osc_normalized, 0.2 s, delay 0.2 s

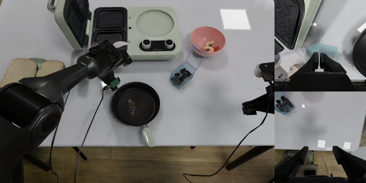R 251 -337 141, 22 -6 -97, 8 -99 8, 70. L 425 135 40, 31 24 -92, -77 -51 -39, 3. Camera 17 10 680, 47 0 -88, -1 -100 0

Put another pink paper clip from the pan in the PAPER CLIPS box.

[0.000, 0.000, 0.000, 0.000, 0.000, 0.000, -0.67, 0.000, 0.000, 0.003, 0.001, 0.000, -0.006, 0.57]
